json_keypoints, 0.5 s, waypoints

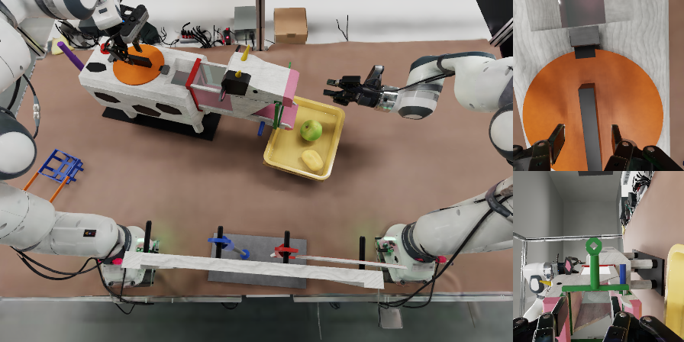R 513 -234 280, 25 97 0, 0 0 -100, 47. L 591 440 368, 2 2 -100, -94 34 -1, 51. Camera -85 10 1040, 35 2 -94, 0 -100 -2
{"right": {"points": [483.9, -350.1, 280.0, 513.4, -233.8, 313.6, 513.4, -233.7, 246.5]}, "left": {"points": [588.2, 437.5, 487.5, 557.4, 451.9, 367.1, 623.9, 427.8, 368.0]}}

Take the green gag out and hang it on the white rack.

{"right": {"points": [509.7, -273.7, 273.8, 540.1, -157.6, 307.1, 539.7, -157.5, 240.5]}, "left": {"points": [558.1, 395.0, 582.5, 510.2, 407.9, 467.7, 578.3, 390.7, 459.1]}}
